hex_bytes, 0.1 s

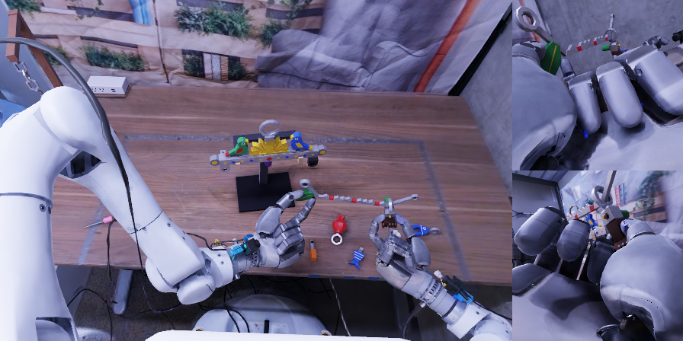R 297 658 342, -13 -61 78, 95 -30 -7, 14, tips -45 -153 236, -44 -176 237, -19 -135 143, 4 -133 146, 21 -137 140. L 106 611 365, 63 -66 40, 75 66 -10, 22, tips -78 151 215, -80 184 217, -35 141 113, -14 141 110, 7 145 107. Camera 881, 0 81 58, 100 0 0

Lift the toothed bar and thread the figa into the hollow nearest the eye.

7FB7BA80279881787CFFF800800800800800800800800800800800800800800800800800800800800800FFF800800800800800800800800800800800800800800800
